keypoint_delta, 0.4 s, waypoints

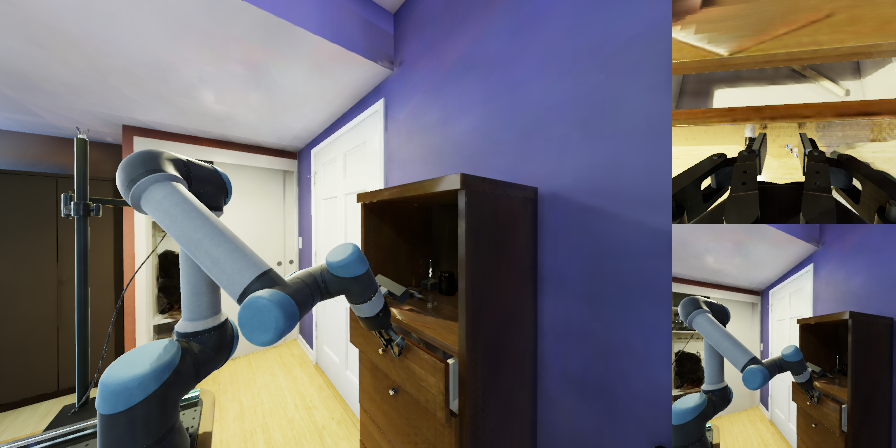R 137 306 531, 42 83 38, 49 15 -86, 30. Camera 497, 0 0 100, 100 0 0

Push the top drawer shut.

R533499519503501495499499503
